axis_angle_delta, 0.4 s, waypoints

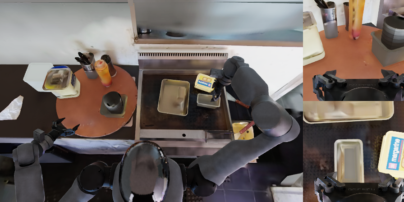R 485 -376 199, 2 7 -100, 98 -19 1, 94. L 303 469 192, 76 -29 -58, -37 -93 -1, 102. Camera -24 -28 1182, 43 3 -90, 2 -100 -2

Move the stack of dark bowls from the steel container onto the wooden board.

right position: -1.5 1.2 0.2; rotation: -0.91 0.27 0.30 4.1; gripper: 9.3
